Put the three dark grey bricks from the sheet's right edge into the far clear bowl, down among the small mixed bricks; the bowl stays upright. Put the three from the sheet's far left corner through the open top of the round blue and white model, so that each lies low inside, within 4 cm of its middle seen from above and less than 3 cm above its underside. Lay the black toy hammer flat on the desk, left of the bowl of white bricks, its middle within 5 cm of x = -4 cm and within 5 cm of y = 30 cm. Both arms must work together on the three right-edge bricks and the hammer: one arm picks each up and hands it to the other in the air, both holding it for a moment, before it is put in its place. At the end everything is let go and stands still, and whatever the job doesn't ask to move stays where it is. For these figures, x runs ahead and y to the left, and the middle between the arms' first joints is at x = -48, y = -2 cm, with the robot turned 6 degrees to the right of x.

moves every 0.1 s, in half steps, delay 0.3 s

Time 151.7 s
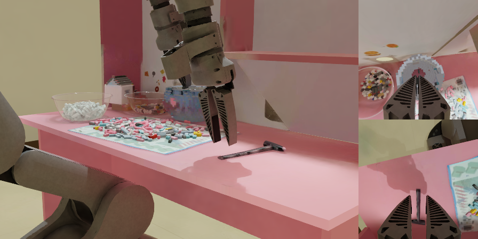C511 R529557480523597502449510586044e493439405 L512542592530595510555492417004e413426577

L512566502
L507554498
L503538492e517532474
L499520496499500502514
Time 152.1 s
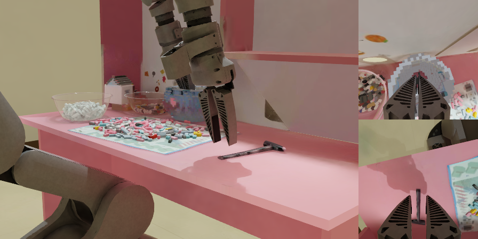C511 R529557480523597502449510586044e493439405 L515554594529595510555491417004e418435572

L493516496497500501511
L495508496500500500507
L497504501
Le504500493
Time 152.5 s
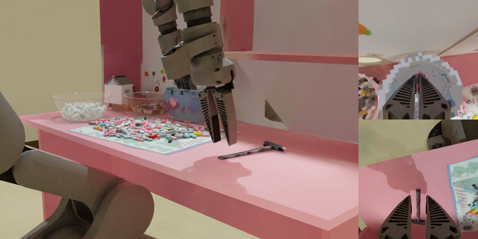C511 R529557480523597502449510586044e493439405 L516559593529595510555491417011e422440567

Le506500489
L501478498
L491468497
L477436500
